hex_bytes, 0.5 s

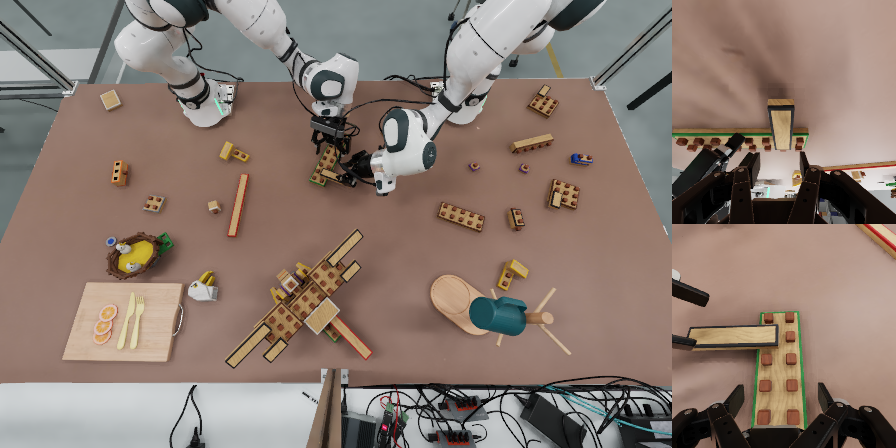R -45 919 609, -20 86 -46, -92 0 40, 90. L 7 860 513, -65 70 28, -40 0 -92, 51. Camera 939, -2 94 34, 100 2 0

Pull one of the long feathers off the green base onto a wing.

8017F98178008008000287FC8047FC8008008006CE
